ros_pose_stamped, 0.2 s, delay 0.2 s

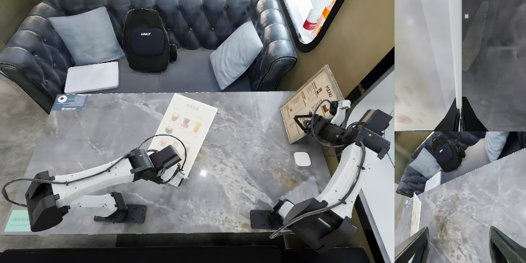R 280 -348 297, 73 52 -45, 15 -75 -64, 63. L 169 145 101, 39 -3 -92, -85 38 -37, 4. Camera -120 -12 900, 50 3 -87, 4 -100 -1
right_pose: {position: {x: 0.2798, y: -0.3479, z: 0.2969}, orientation: {x: -0.847, y: 0.075, z: -0.401, w: 0.342}}
right_gripper: {position: 0.0626}
left_pose: {position: {x: 0.1689, y: 0.1453, z: 0.1005}, orientation: {x: -0.542, y: 0.816, z: -0.122, w: 0.160}}
left_gripper: {position: 0.0036}

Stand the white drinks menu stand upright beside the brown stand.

right_pose: {position: {x: 0.2654, y: -0.2980, z: 0.3230}, orientation: {x: -0.868, y: 0.030, z: -0.320, w: 0.378}}
right_gripper: {position: 0.0634}
left_pose: {position: {x: 0.1852, y: 0.0997, z: 0.0970}, orientation: {x: -0.433, y: 0.867, z: -0.179, w: 0.171}}
left_gripper: {position: 0.0000}
